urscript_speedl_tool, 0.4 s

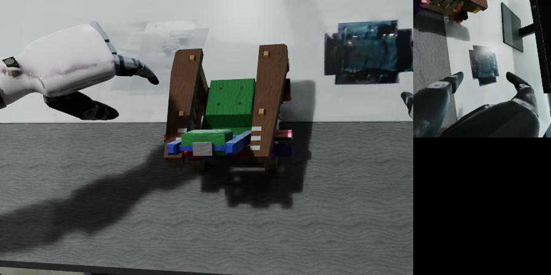R 150 536 491, -35 55 76, 25 -72 64, 55, tips 3 79 175, 4 155 186, -7 91 119, -28 92 121, -46 95 119. L -196 502 480, 37 92 10, 87 -38 32, 59, tips 13 92 166, 16 172 169, 22 103 108, 41 105 108, 58 110 105. Camera 720, -15 77 62, 98 19 0

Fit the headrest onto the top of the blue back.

speedl(in_tool([0.000, 0.000, 0.000, 0.00, 0.00, 0.00]), a=5) # right
rq_move(95) # right
set_thumb([0.000, 0.000, 0.000]) # right
set_index([0.000, 0.000, 0.000]) # right
set_middle([0.000, 0.000, 0.000]) # right
set_ring([0.000, 0.000, 0.000]) # right
set_little([0.000, 0.000, 0.000]) # right
speedl(in_tool([0.084, -0.069, 0.002, -0.38, -0.04, -0.52]), a=5) # left
rq_move(84) # left
set_thumb([0.000, 0.000, 0.000]) # left
set_index([0.000, 0.000, 0.000]) # left
set_middle([0.000, 0.000, 0.000]) # left
set_ring([0.000, 0.000, 0.000]) # left
set_little([0.000, 0.000, 0.000]) # left
